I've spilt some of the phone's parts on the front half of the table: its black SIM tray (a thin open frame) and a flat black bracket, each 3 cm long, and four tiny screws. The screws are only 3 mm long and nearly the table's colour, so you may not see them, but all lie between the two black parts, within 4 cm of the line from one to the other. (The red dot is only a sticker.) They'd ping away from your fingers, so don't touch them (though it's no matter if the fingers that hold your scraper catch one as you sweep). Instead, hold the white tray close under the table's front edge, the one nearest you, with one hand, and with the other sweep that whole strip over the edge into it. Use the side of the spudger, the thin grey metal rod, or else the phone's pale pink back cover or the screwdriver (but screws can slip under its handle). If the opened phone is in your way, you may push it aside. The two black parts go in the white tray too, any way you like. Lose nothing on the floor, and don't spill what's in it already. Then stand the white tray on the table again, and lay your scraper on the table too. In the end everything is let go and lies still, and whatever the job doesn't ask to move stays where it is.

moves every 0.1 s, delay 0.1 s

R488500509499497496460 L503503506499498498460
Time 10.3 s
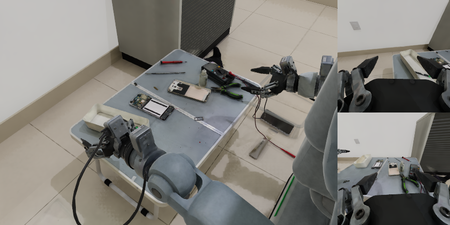C547 R560644425415526546548500588102e697593352 L449646373431528566569502572101e569638266

R476501517498495492460 L506505511498496497460
R468492524500494493460e493539549 L509504517498496496460e492502505
R477491516500496496460e496526538 L506501512499498498460e485499493
R477493516500495495460 L507501513499498498460
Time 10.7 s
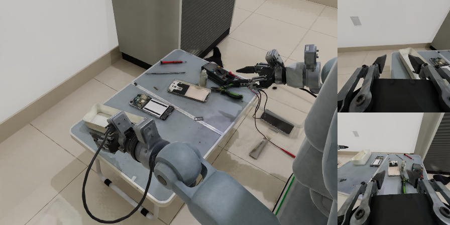C547 R551645431416537540542497591050e694603364 L451648377428533562565501576049e568639269

R473497519499494493468 L508505513498496497471
R467492525500493493483 L510505518498496496486e490503509
R478493518500496496494 L506502512499498498500e482500497
R478494519500496495500 L506502512498498498500
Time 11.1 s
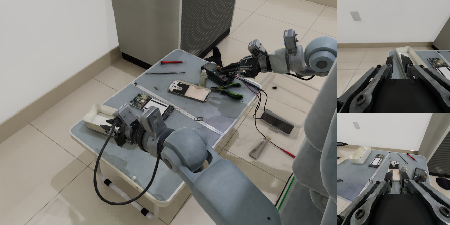C547 R541644438417546533535496594018e688614383 L453650382427537557561500579020e565641272

R475500519498494492500e474519560 L507506513498496497500
R468495525500494492500e479493605 L509506518498496496500e490504515
R478497517501496495500 L506505511498498497500e482501502
R480501516501495493500 L505503512498498498500
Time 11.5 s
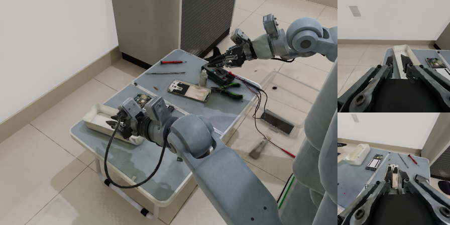C547 R532643446420554526528494596018e679613410 L456652386426542552557499582020e563642276

R475504516497494491500e474456592 L506506512498496497500
R470499528501493490500e464446595 L510507517498496496500e492503519
R480499520501495494500 L506505511498498497500e483501505
R481503520500496494500 L505504512498498498500
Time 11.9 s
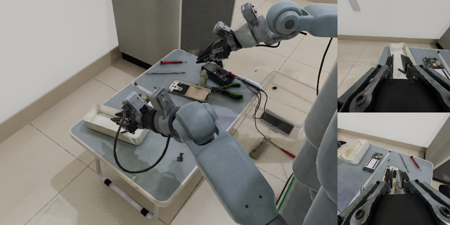C547 R521645452425564517518495598018e667597442 L459654391425547546552499585020e560643282

R476509518498494491500 L505506512498496497500
R472507528500494490500e454452550 L510508517498496496500e494502522
R482504522501496493500 L506505511498497497500e484500509
R484511521500496493500 L505503512498498498500
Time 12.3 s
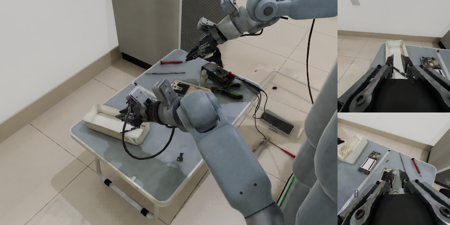C547 R514647458431572511511495599018e655587454 L461656395425552542548498588020e558643288

R482521520498495491500 L505504513498496497500
R481523524499495491500 L509507516498496496500
R487515520500497494500 L506505511498498497500e486499510
R491514516500498495500 L504505508498498498500e481499505
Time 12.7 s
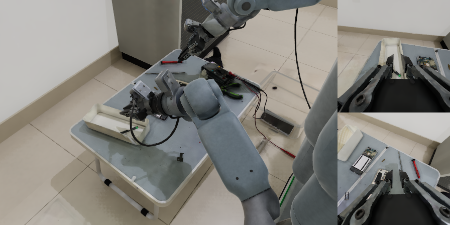C547 R507655464438579504504498600018e643579461 L464658400426557537543498590020e556644295

R492516511500497495500 L501502507498498500500
R493515511500497495500 L504503509499498499500
R495512510500498496500 L504503507499498498500
R495509509500499497500 L503503505e481498502
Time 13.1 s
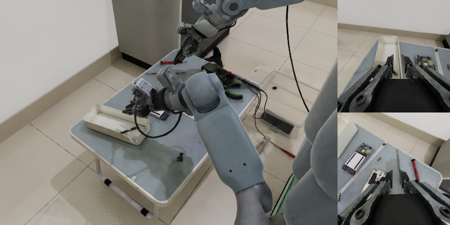C547 R504660467443582501500498600018e636576464 L465659402426558533540499592020e552643297

R496508507 L502502504e474497496
R497507506500499498500e488487504 L499500502498499501500
R497507505e487484505 L502501504
R497506506500498498500 L502502504499499499500e482497501
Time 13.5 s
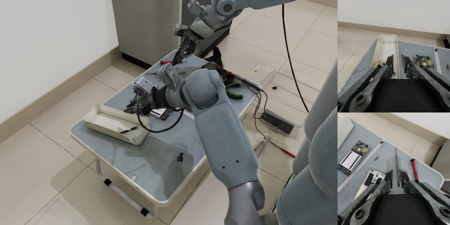C547 R503663469445584500498499600018e631574465 L466660404426559532539499592020e546642297

R498506505 L501502503e476496498
R498504505500500498500 L498499503
R499502502e493490502
Re495490502 Le493498499
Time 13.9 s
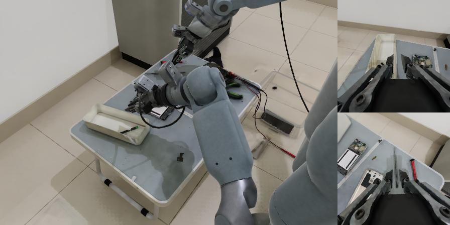C547 R502664469447585498497500600018e628571466 L466660405426560531538500592020e542642298

R500500502 Le493499499
hold
hold
hold
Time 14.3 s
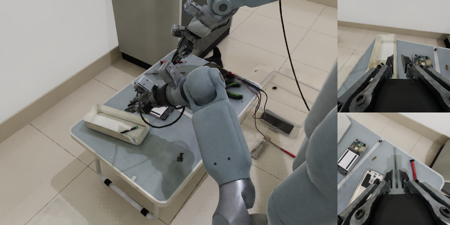C547 R502664470447585499497499600018e627570466 L466660405426560531538500592020e540641297

hold
R494510500 L496504501
R489518501 L491506502
R493516500 L492506501e477494496
R496514501e487495501 L496508500e474493492
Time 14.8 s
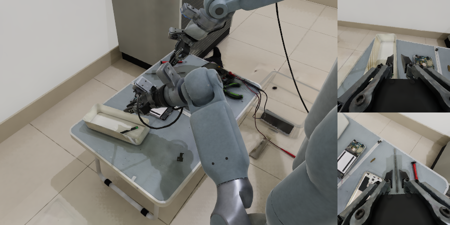C547 R499669470447585499497500600018e623571466 L464663405427560531538499592020e538641297

R494513501e485492501 L497509500
R493512502 L501511501
R495509503 L500510500e485495495
R497505502 L500507499e482493495
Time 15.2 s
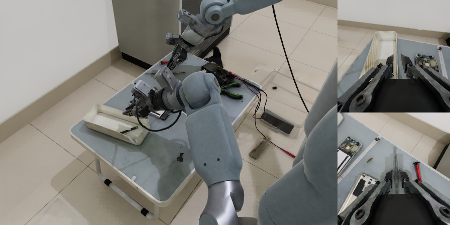C547 R496673470447585499497499600018e618570466 L464667405426560531538499592020e532639295

R500506500 L498504499
R500506500e493491501 L500505501
R501506499e492489501 L500508500
R501504502 L500508500e491496497
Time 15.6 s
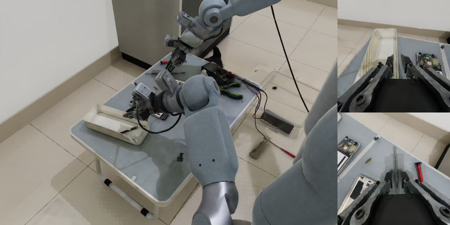C547 R496675470447585498497500600018e617569466 L464668406426560531538500592020e528637293

R500503502 L500507499e489495497
R500502500 L499503500
R501502500
R502502500
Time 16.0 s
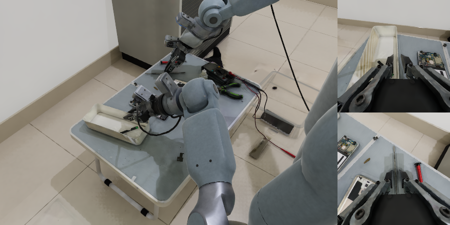C547 R496675470447585499497499600018e616568466 L464670405426560531538500592020e526637293

R502502500
R502502500
R502502500
R502502500
R502502500
R501502500
R501502500
R502502500
R502501500
R501501500
R501502500500500500494 L500500500500500499494
R502502500500500500494 L500500500500500499494
R502501500500500500491 L499499500500500500490
R502501500500500500493 L499498500500500500492
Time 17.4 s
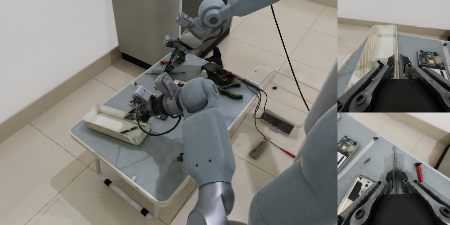C547 R495675470446584499497500600012e616568466 L464670405426560531538500592013e526637293

R501501501500500500494 L500499500500500500493
R501501501500500500495 L500499500500500500495
R500500501 L501499500500500500495
hold
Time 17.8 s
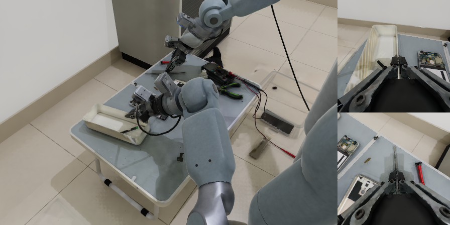C547 R496675470446584498497500600003e616568466 L464670405426560531538500592002e526636293

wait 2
R500491501501500500504 L500494500500500500504
R500483500 L500488500
R497469497 L502480497
R491458493 L504475494
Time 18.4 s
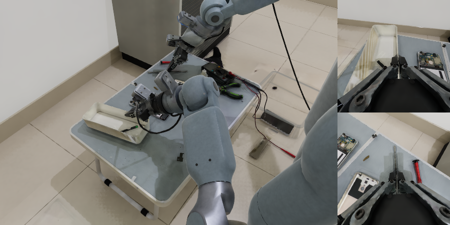C547 R498670471449586500498499600004e618565466 L464665404426561530538500592002e526636293

R489467494e500482502 L503483496
R490482496e497488501 L500494499e495498497
R495494497 Le495498498
R495495496
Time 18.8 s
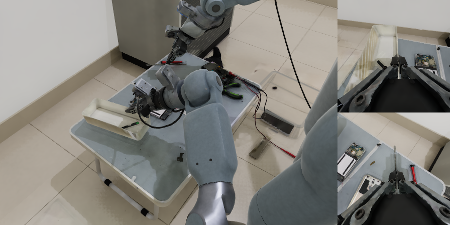C547 R497665470448585500498499600004e618562467 L465662404426560531538500592002e525636292

R494494496
R494494496
R495495497
R497497498
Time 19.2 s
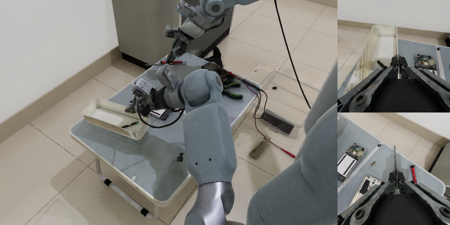C547 R496665470447585500497499600004e618562467 L465662404426560531538500592002e525636292

R498498499
R499498499
hold
hold
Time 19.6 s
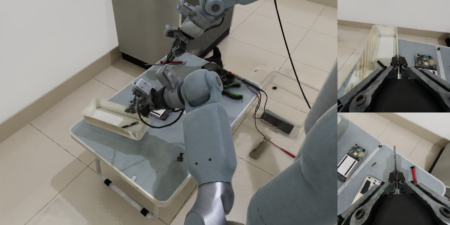C547 R496664469447585499497499600004e618561467 L465662404426560531538500592002e524635289

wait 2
R501499491500497500490 L512500491500508500490
R502499482500494500498 L524500482500516500498
R503500486500495500498 L520500485500512500498
R504501486500495499498e496488500 L523498487501513499498
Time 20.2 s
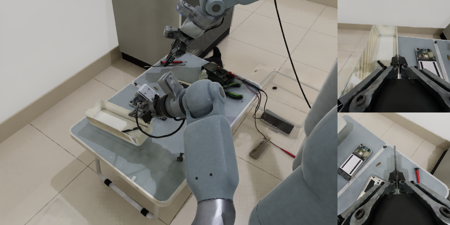C547 R495663464446584496491499600003e618560467 L470663398431560540550501587002e522633279

R505500483500494499498e495485500 L529498484501517499498
R503500486500495499498 L519500484500512500498e482478462
R504500485500495500498 L522499488500513500498e480473465
R504500481500493500498 L527497485500517500498
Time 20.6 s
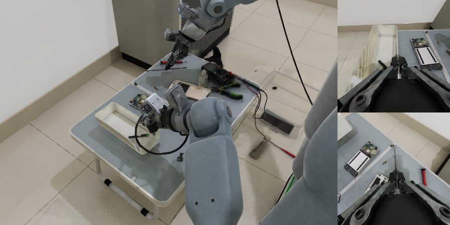C547 R496663459447585492485499599003e617557467 L478663393440560553566500575002e517625263

R503501485500495500498e495489500 L520498486500512500498
R503501486501495499498e493487499 L522499486501512500498
R505500482501493499498 L528499483501517500498
R503500486500495500498 L520501484499512500498e489469473
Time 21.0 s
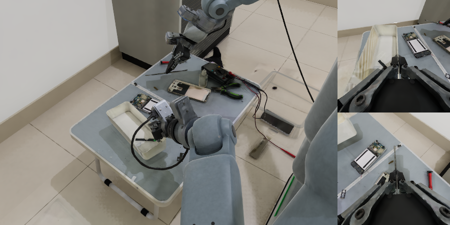C547 R497662452448585488476499597003e615554467 L487663386453560565580500559002e512613249

R503501486500495500498 L521499486500512500498e490468477
R504501482500494499498e494491499 L528498484501517499498
R504501485500495499498e493489499 L519500485499511500498
R503500485501495500498 L520500485499511500498
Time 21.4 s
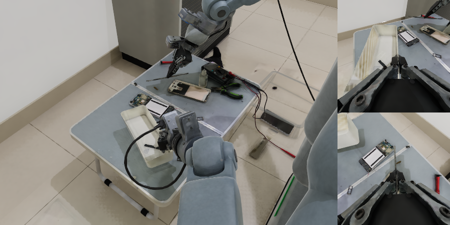C547 R498662446449585484469500595003e614552467 L494663380464560571589500545002e509598238

R504501482501494500498 L529499483500517499498
R503501484500495500498 L519502484499512500498
R502501484500495499498 L520501485500512500498
R501502482500493499498e490493498 L529499482501517499498
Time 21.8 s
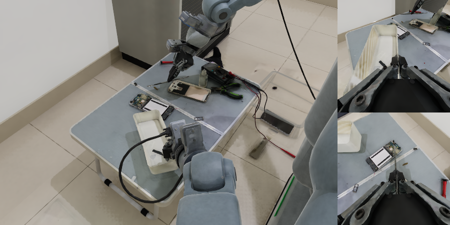C547 R499662440450585481464499593003e613550466 L503662375479559578596500527002e507586232

R501502485500495500498 L519502484499511499498
R502502487501495500498 L519501485499511500498
R502503482500494499498 L528500482500517500498
R500502485500495499498 L519502485499511499498
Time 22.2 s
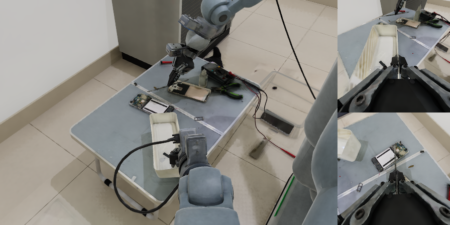C547 R499662433452585477456500590003e610549466 L512662367495560580600500506002e507576228

R500502485500495500498 L518502485499511499498
R500503482500494500498 L526500481500517500498
R500503485500496500498e490495498 L516502484500511500498
R500505485500496500498e488496497 L516503484499511500498
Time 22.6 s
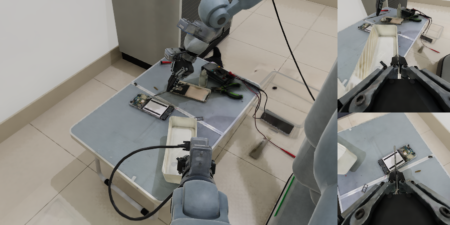C547 R498663426453584473450500586003e606548465 L520663361511560579599500486002e507567226

R500505483501494499498 L526502480500516499498
R500504486501495499498 L517502485500511500498
R498504486500496500498 L516502485499511500498
R497505483500495500498 L526500480500516500498
